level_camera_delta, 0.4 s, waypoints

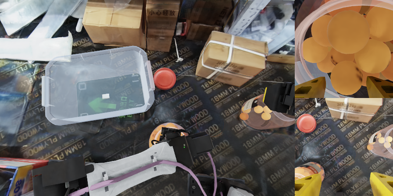R 326 368 107, 5 89 44, 100 -1 -10, 55. L 72 634 5, 0 99 16, -13 16 -98, 47. Camera 844, 0 96 27, 100 0 0

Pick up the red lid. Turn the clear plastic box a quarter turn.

R463569553489493500475 L481458507498495499501
